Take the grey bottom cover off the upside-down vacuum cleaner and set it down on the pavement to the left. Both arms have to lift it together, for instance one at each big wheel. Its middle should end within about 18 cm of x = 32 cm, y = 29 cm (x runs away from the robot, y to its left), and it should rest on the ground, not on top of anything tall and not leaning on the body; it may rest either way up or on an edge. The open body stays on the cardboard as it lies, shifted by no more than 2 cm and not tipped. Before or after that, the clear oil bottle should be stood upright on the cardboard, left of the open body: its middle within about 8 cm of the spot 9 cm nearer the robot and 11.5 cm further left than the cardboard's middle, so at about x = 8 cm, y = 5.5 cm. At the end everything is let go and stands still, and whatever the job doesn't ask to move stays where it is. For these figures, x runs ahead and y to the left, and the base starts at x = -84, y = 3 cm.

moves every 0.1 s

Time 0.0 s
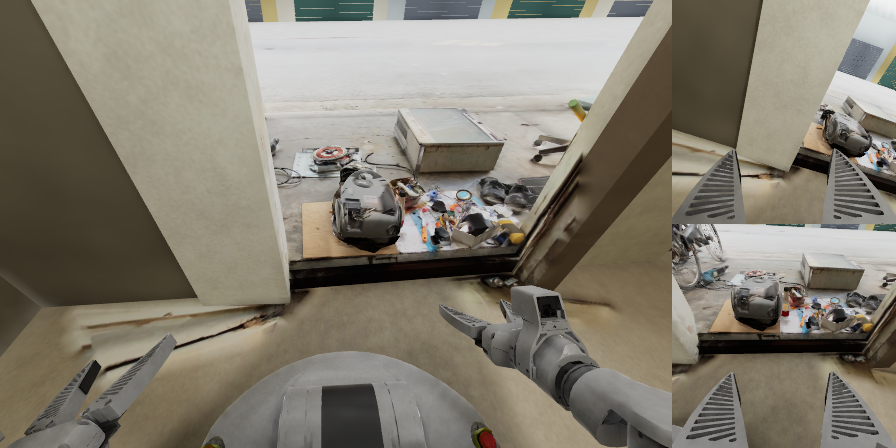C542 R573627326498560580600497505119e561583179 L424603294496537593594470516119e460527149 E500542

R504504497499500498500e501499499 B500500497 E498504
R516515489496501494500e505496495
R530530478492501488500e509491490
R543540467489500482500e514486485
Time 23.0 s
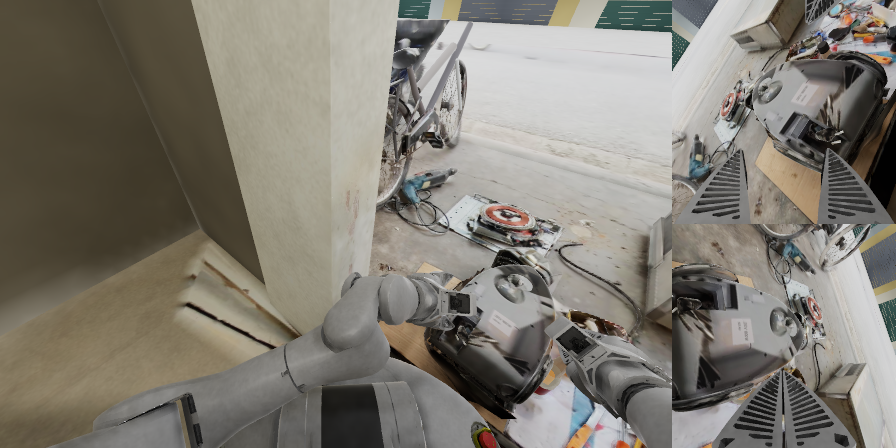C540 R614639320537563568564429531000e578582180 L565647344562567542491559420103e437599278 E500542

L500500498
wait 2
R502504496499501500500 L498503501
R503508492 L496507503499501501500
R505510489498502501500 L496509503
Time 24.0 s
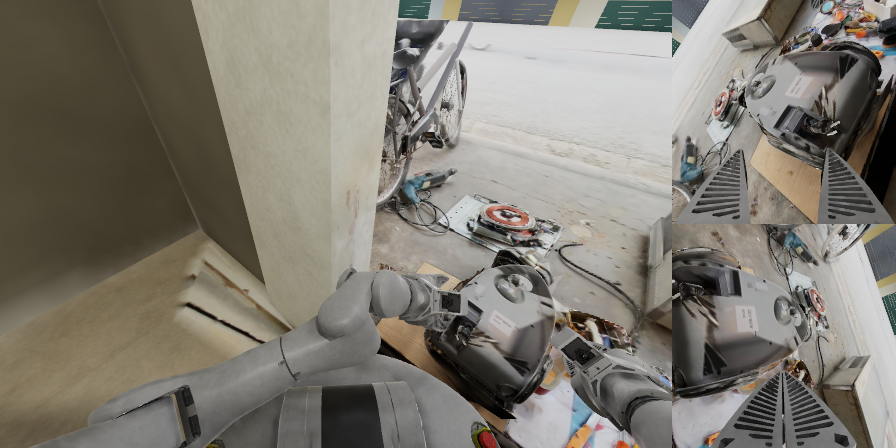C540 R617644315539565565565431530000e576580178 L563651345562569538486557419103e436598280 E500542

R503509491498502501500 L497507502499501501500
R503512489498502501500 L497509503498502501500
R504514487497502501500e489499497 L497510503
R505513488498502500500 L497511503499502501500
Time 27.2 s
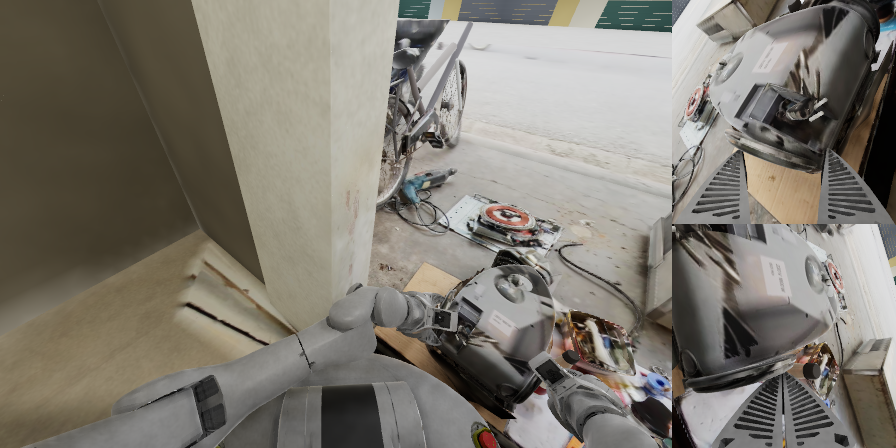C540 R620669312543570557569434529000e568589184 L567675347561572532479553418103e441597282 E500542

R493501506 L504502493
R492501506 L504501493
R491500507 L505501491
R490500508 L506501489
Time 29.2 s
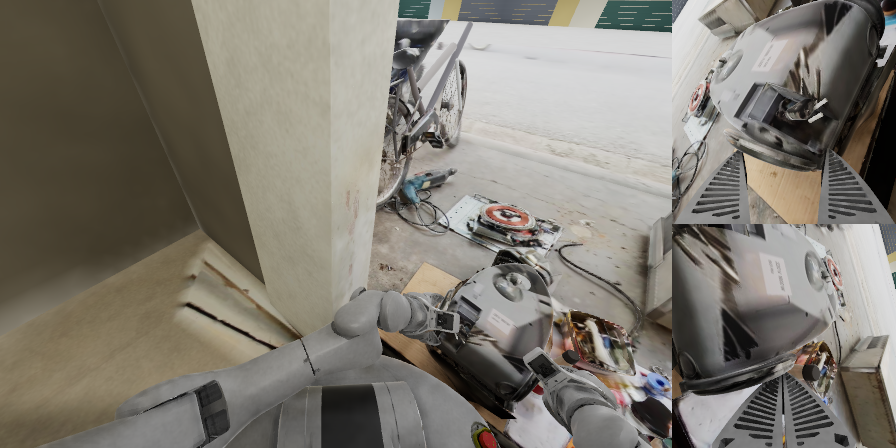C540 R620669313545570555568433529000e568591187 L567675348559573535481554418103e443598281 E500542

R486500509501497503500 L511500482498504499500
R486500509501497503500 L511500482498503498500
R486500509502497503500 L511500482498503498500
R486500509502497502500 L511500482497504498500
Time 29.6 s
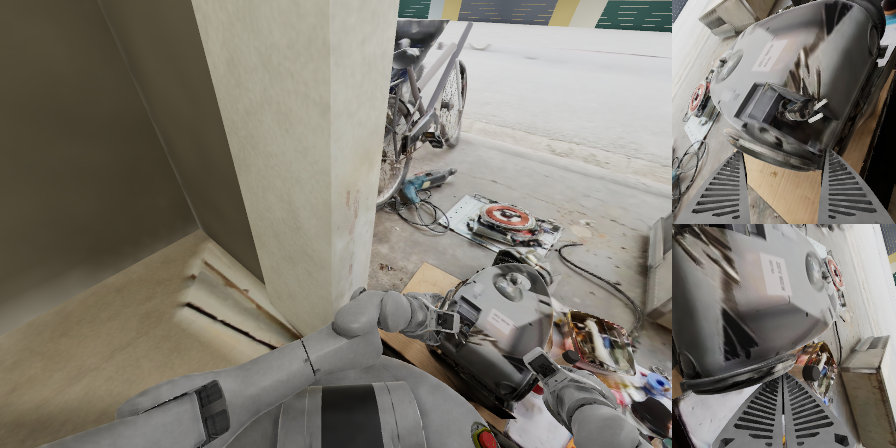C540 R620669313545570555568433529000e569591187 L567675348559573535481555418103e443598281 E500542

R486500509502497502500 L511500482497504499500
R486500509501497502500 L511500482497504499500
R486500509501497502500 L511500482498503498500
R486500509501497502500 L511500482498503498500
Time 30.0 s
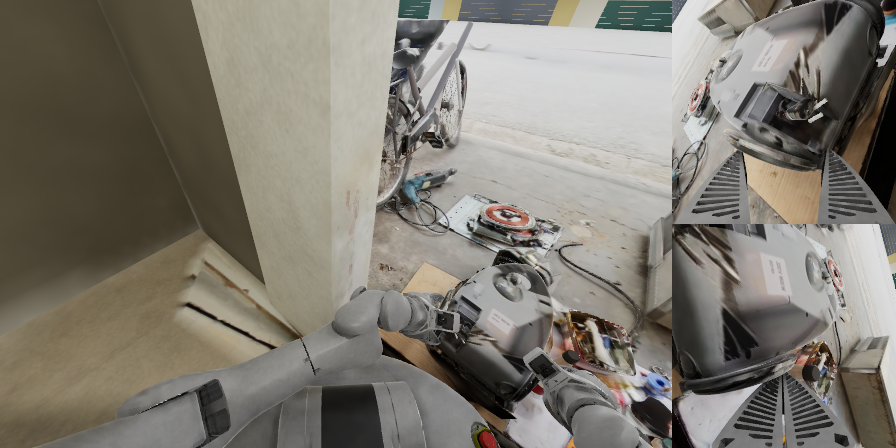C540 R620669313545570555568433529000e569591187 L567675348559573535481555418103e443598281 E500542

R486500509501497503500 L511500482497504498500
R486500509502498503500 L510500482497504499500
R486500509502498503500 L511500482497504499500
R486500509501497502500 L511500482498504498500
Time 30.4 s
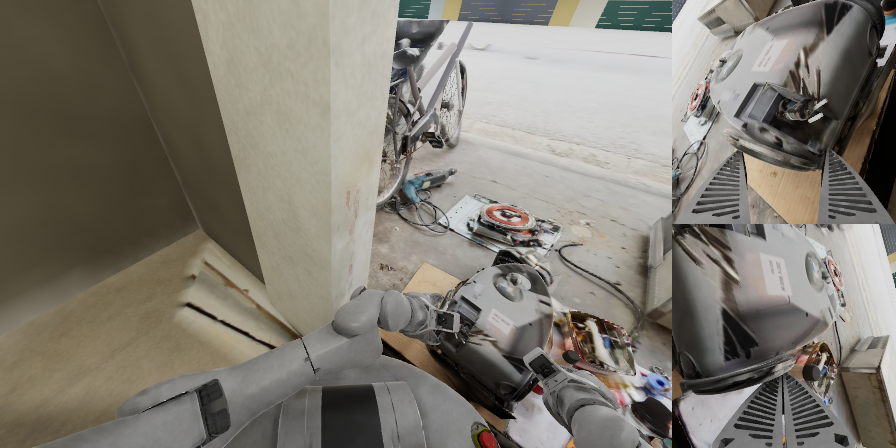C540 R620669313545570555568433529000e568591187 L567675348559573535481554418103e443598281 E500542

R486500509501497502500 L511500482498503498500
R487500509501497502500 L511500482497503498500
R487500509502498502500 L511500482497504498500
R486500509502498503500 L511500482497504499500
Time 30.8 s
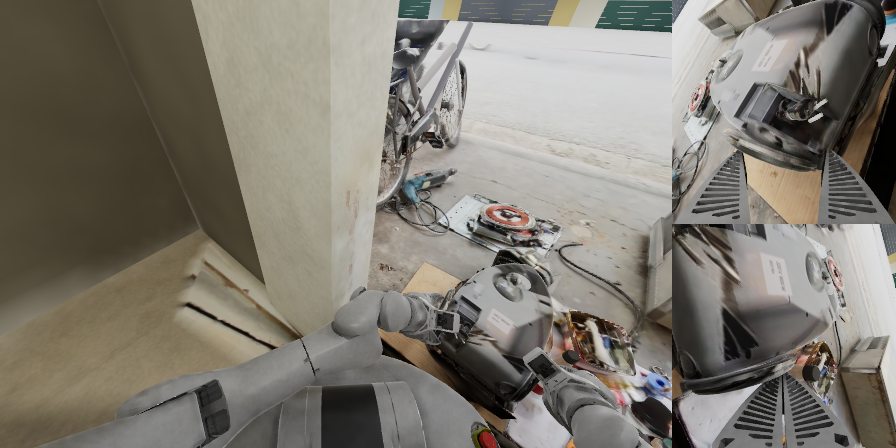C540 R620669313545570555568433529000e569591187 L567675348559573535481555418103e443598281 E500542

R486500509501497503500 L511500482497504499500
R486500509501497502500 L511500482497503498500
R487500509501497502500 L511500482498503498500
R487500509502497502500 L511500482498503498500
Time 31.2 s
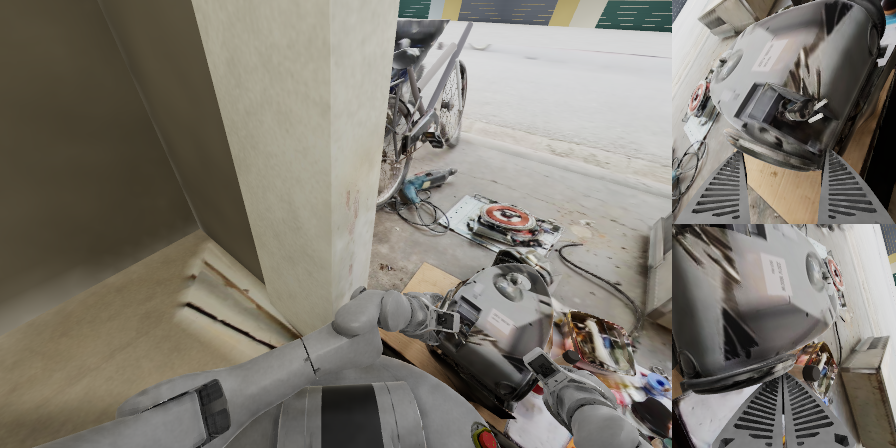C540 R620669313545570555568433529000e569591187 L567675348559573535481555418103e443598281 E500542

R486500509502497502500 L511500482497503498500
R486500509502497502500 L510500482497504498500
R486500509501497503500 L510500482497504499500
R486500509501497503500 L511500481497504499500
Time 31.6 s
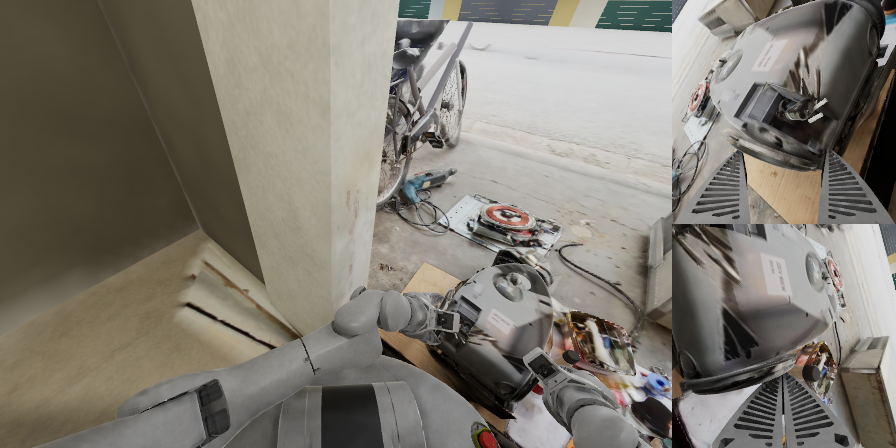C540 R620669313545570556568433529000e568591187 L567675348559573535481555418103e443598281 E500542

R486500509501497503500 L511500482497503498500
R487500509502498502500 L511500482498503498500
R487500509502498502500 L511500482498503498500
R487500509501497503500 L511500482497503498500
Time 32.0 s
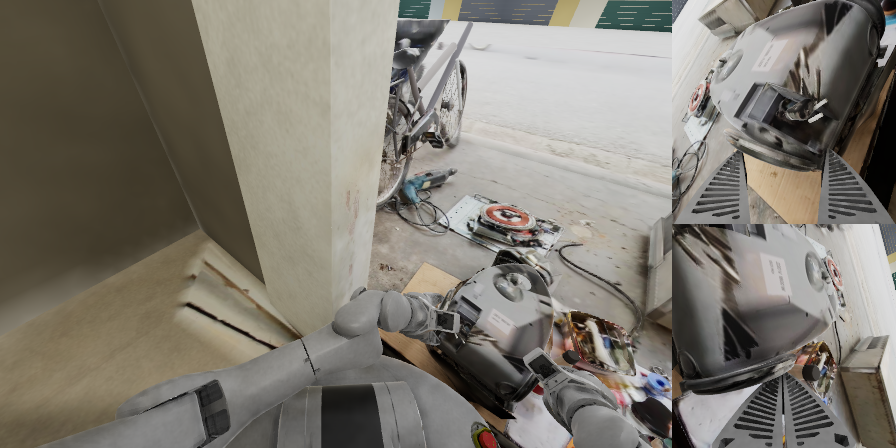C540 R620669313545570555568433529000e568591187 L567675348559573535481555418103e443598281 E500542

R486500510501497503500 L510500482497504499500
R486500510501497502500 L510500482497504499500
R486500509502498502500 L511500482497503498500
R486500509502497502500 L511500482498503498500
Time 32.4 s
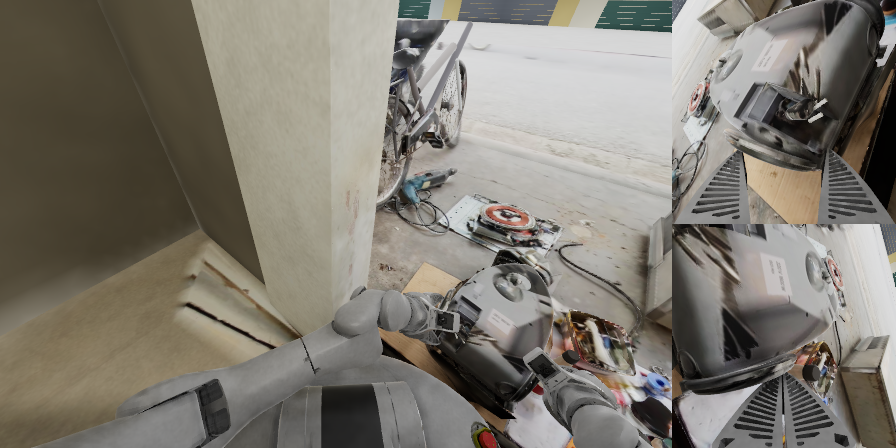C540 R620669313545570555568433529000e569591187 L567675348559573535481554418103e443598281 E500542

R486500509502497502500 L511500482498503498500
R486500510501497503500 L510500482497503498500
R486500510501497503500 L510500482497504499500
R486500509501497503500 L511500482497504499500
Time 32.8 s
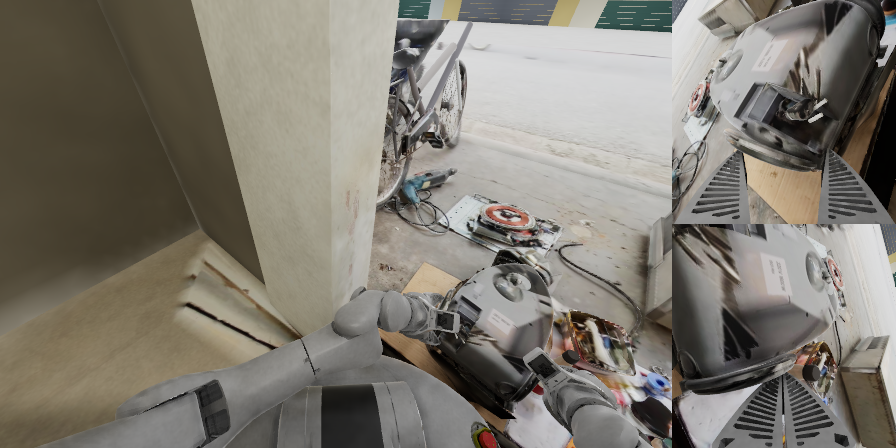C540 R620669313545570555568433529000e569591187 L567675348559573535481554418103e443598281 E500542

R486500509502497502500 L511500482498503498500
R486500509502497502500 L511500482498503498500
R486500509502497502500 L511500482497504498500
R486500509501497503500 L510500482497504499500
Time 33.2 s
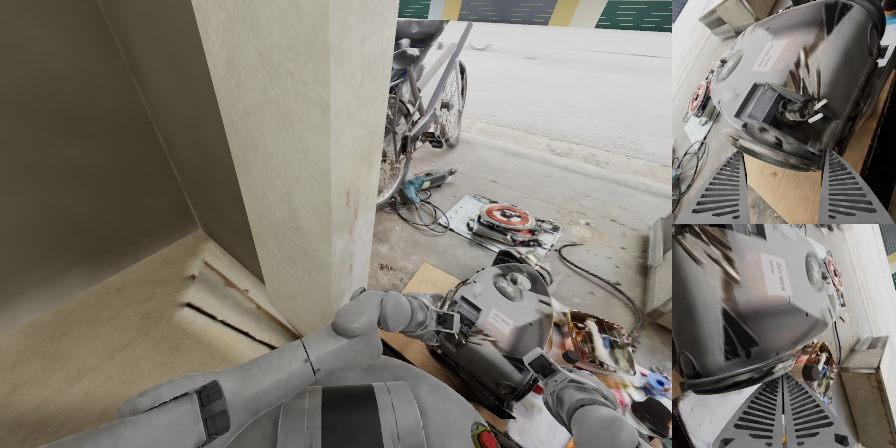C540 R620669313545570555568433529000e568591187 L567675348559573535481555418103e443598281 E500542

R486500509501497503500 L510500482497504499500
R486500509501497503500 L511500482497504498500
R487500509502498503500 L511500482498503498500
R487500509502498502500 L511500482498503498500
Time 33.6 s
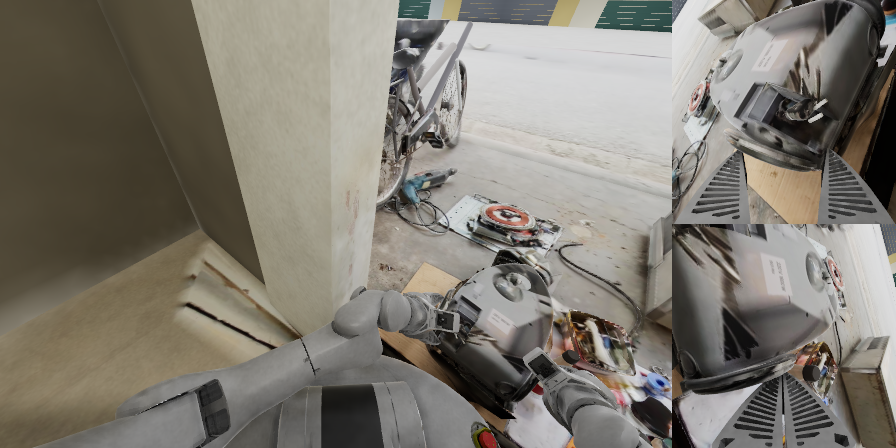C540 R620669313545570555568433529000e569591187 L567675348559573535481555418103e443598281 E500542

R486498510502497502500 L511498481497504498500
R486497510502497502500 L511497481497504498500
R486495510502497502500 L511495482498504498500
R486493510502497502500 L512493482498503498500
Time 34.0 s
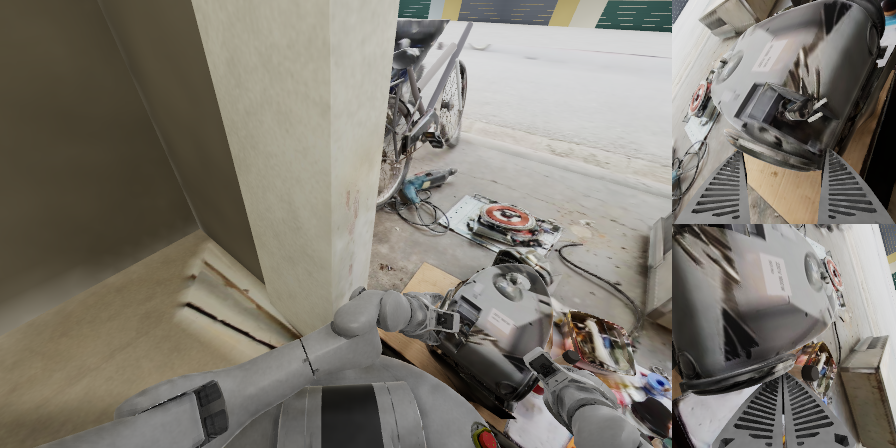C540 R620668313545570556568433529000e568591187 L567674348559573535481555418103e442598281 E500542

R486491510502497502500 L511491481498503498500
R486490509502497502500 L512491481498504498500
R486491508502497502500 L512491481498504498500
R485491509502497502500 L512491482498504498500
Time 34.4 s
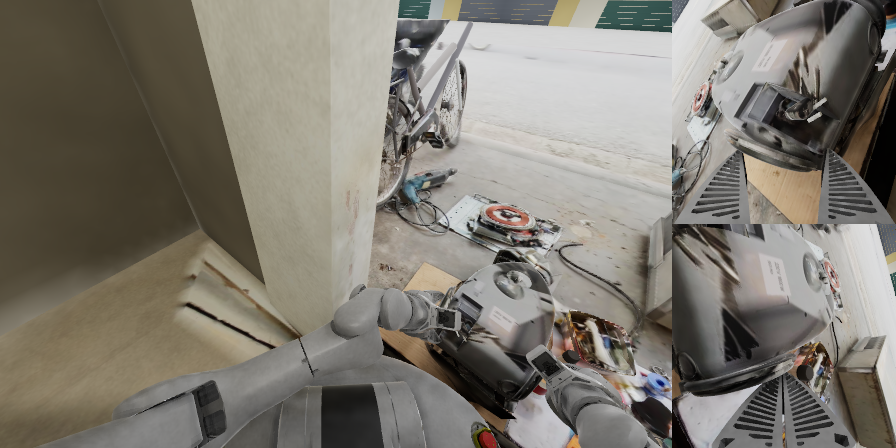C540 R620666313545569556568433528000e569590186 L566672348559573536482555418104e442598281 E500542

R486490510502497502500 L512490482498504498500
R486490510502496502500 L512490483498504498500
R485494510502496502500 L512493483498504498500
R486497510502497502500e495500500 L512495483498504498500
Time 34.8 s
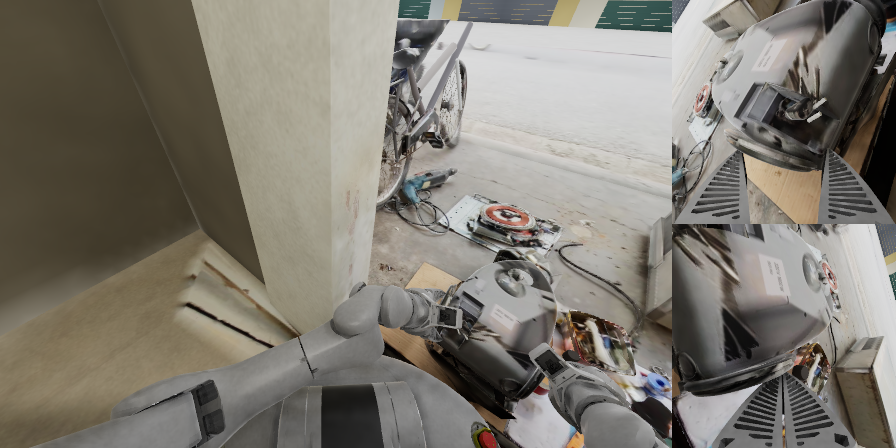C540 R620663313546569556568432528000e570590185 L566670348559572536482555418104e441598281 E500542

R486498511502497502500 L512496483498504498500
R485498511502497502500 L512497483498504498500
R485498511502496502500 L511497484498504498500
R486498512502496502500 L511497484498504498500
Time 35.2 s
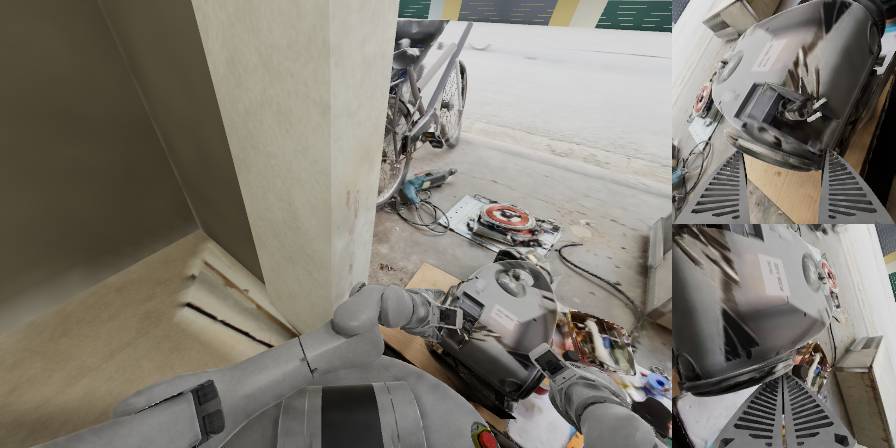C540 R619663313546569556568432528000e569590185 L566670348559572536482555418104e441598281 E500542

R486498511502496502500 L512497484498504498500
R486499511502497502500 L513497483498504498500
R486499511502497502500 L513497483498504498500
R487495511502497502500 L512494483498504497500
R486491511502497502500 L512490483499504497500
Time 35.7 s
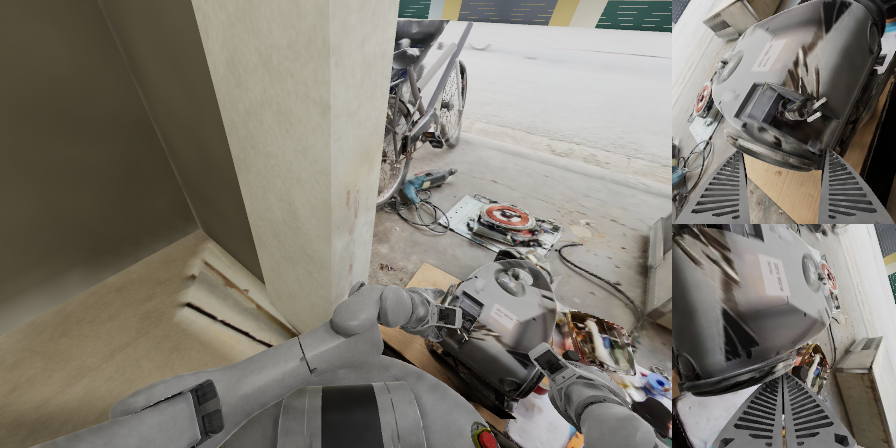C540 R619662313546569557568432528000e569589185 L566669348559572536482555419104e441598281 E500542

R486487511502496501500 L512487483499503497500
R486487510502496501500 L512486482498503498500
R485486510503496502500 L511485482498503498500
R485483511503496502500 L511483483498503497500
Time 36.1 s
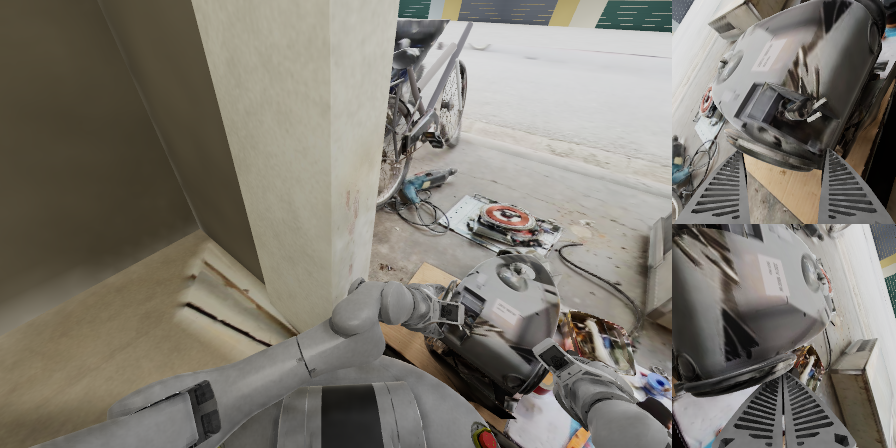C540 R619657314546567558567431527000e570589184 L566664348559571537484556419104e440598281 E500542

R486480512503495502500 L512479484499503497500
R486479512503495502500e499497497 L512478484499503497500
R486479513503495501500e499498497 L511477484499502497500
R485479516503494501500 L510478485499502497500
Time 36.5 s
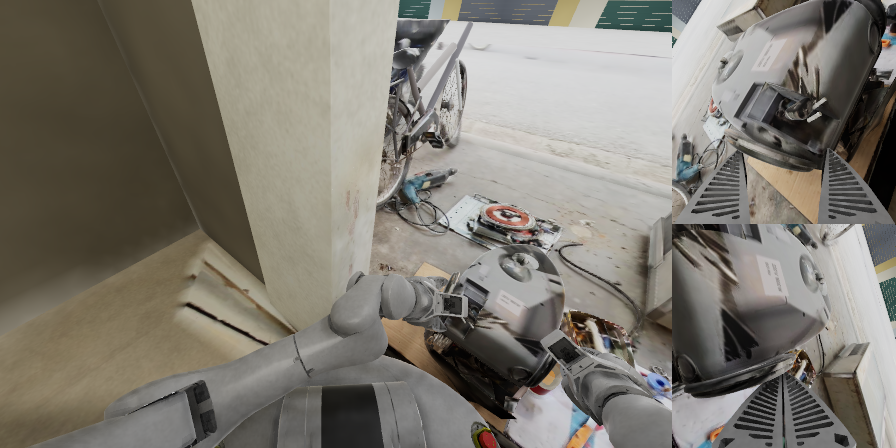C540 R620649315545565561566430526000e571587183 L565656349559570540486557419104e440598281 E500542

R485480517503493502500 L510479486499501497500
R486482516502493502500 L510480485499501497500
R485484517502492502500 L510482486499501497500
R485486517502492502500e503500501 L510485486499501497500
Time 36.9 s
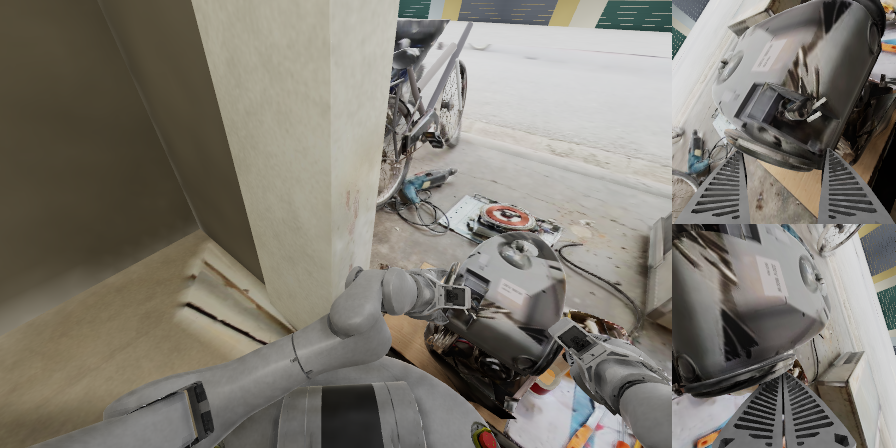C540 R620642319542564564564429528000e574587183 L564650350559568543491559420104e440598281 E500542

R484489518502492502500e502501502 L509487487499500498500
R484490519502492502500 L510488487499500498500
R485494515502494502500 L512491486499502498500
R484498511501496502500 L512496485499503498500
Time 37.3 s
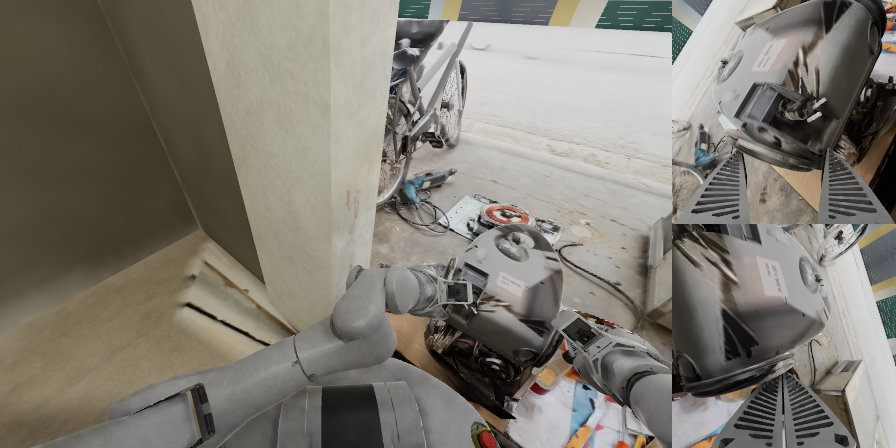C540 R620639322540563567562428530000e575587184 L564647351557568546494559420104e440598280 E500542

R484500508501496503500 L513498484499504498500
R484500508501496503500 L513498483498504498500
R484500507501496502500 L513498483498504498500
R484500507501496502500 L513498483498504498500
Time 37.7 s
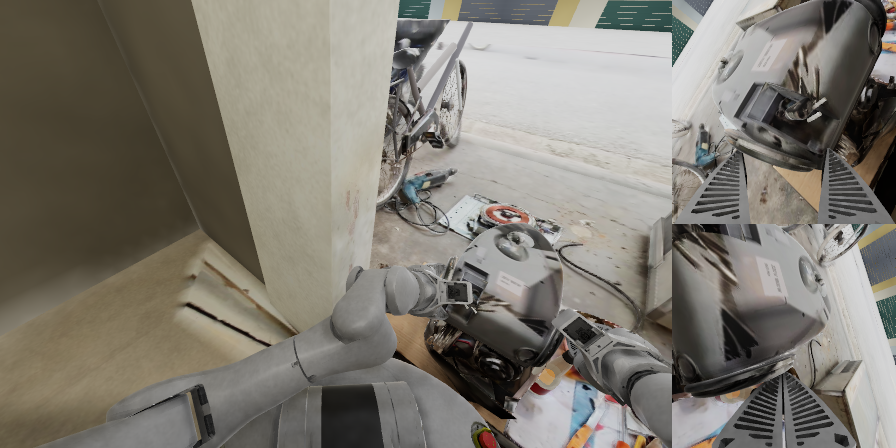C540 R620639322540563567563428530000e575587184 L564647351557568546495559420104e440598280 E500542

R484500507501496502500 L513498483498504498500
R483500508501496502500 L513498484498504498500
R483500508501496503500 L512498484498504498500
R484500508501496503500 L512498484498504498500
R484498513501494502500 L511495486499502498500
